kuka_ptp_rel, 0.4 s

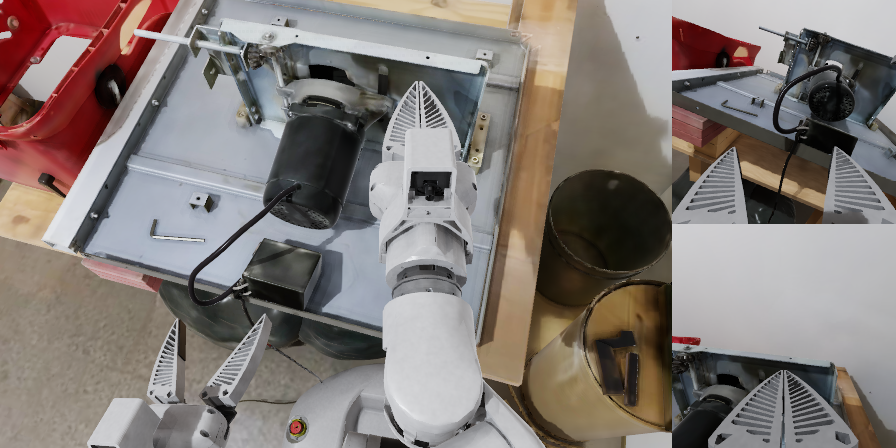R joints -60 17 -38 -135 -5 -72 -30, 617 43 359, 98 12 -18, 12 -99 0, 0. L joints 140 -17 -9 -168 -16 30 -11, 364 262 184, 94 0 -33, 10 -95 29, 119. Camera 230 29 827, 42 15 -90, 17 -98 -9

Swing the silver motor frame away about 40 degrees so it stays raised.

R: PTP_REL {A1 0.78, A2 -1.14, A3 0.20, A4 -0.02, A5 4.16, A6 0.05, A7 -3.23}
L: GRIP(118.7)
